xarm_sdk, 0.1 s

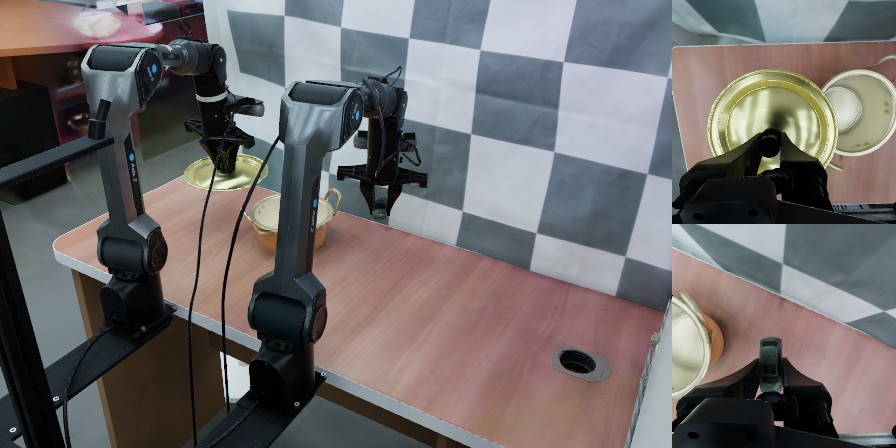R 397 -73 103, 15 9 -98, 41 -91 -2, 26. L 321 245 140, 14 0 -99, 0 -100 0, 22. Camera -562 -602 666, 73 48 -48, 55 -83 1
right.set_servo_cartesian([397.3, -72.9, 103.2, -179.0, -10.0, 24.1])
right.set_gripper_position(246)
left.set_servo_cartesian([320.6, 244.7, 139.8, -179.8, -7.9, 0.1])
left.set_gripper_position(212)

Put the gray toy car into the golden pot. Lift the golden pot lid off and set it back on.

right.set_servo_cartesian([386.0, -46.1, 115.7, -179.5, -10.0, 22.5])
right.set_gripper_position(120)
left.set_servo_cartesian([318.1, 262.7, 144.8, -179.9, -7.9, 1.9])
left.set_gripper_position(83)
